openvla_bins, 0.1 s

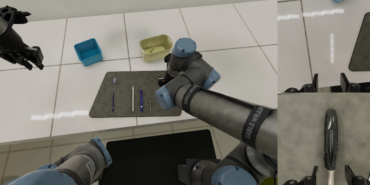R 163 -26 771, 1 43 90, 100 5 -3, 48. L -392 -99 538, 1 43 90, 100 -2 -1, 40. Camera 748, -1 -43 -90

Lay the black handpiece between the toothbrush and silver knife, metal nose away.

129 122 135 128 128 128 141 128 128 128 128 128 128 117
